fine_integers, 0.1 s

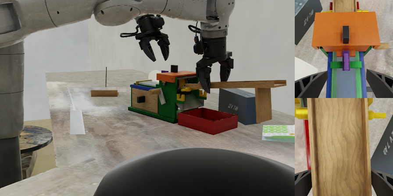R 620 -232 142, 16 15 -98, 94 27 20, 70. L 537 26 213, 15 -48 -86, -95 -30 0, 64. Camera 49 -1060 294, 37 91 -19, 93 -37 0
61997,-23168,14178,18368,24735,3312,6991,53664,2587,21342,22285,-16399,6059,6417

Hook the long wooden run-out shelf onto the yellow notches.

62095,-22949,14142,18405,24764,3330,5650,53660,2598,21320,22295,-16393,6047,6506
